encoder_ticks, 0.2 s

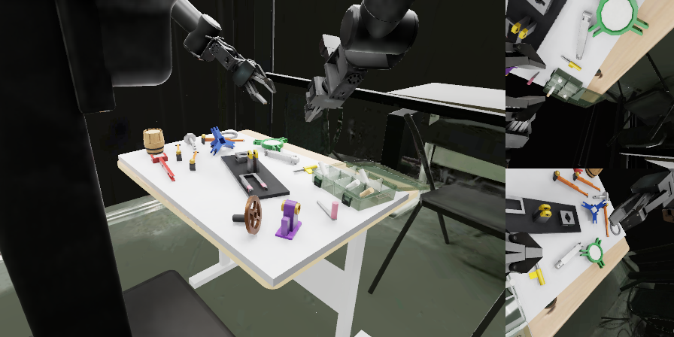R joints 82 -122 -41 -111 -78 3 8, 383 -136 192, 21 67 -71, 87 -47 -18, 0. L joints 87 129 49 -107 170 8 -1, 410 66 214, 24 -76 -60, 40 -49 78, 38. Camera -279 -695 402, 59 71 -40, 77 -64 0
2980,658,1585,781,1162,2082,2140,0,3043,3513,2604,830,3984,2136,2040,38

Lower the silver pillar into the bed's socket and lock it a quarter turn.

2955,686,1611,788,1184,2117,2157,0,3060,3529,2612,854,4046,2138,2061,38
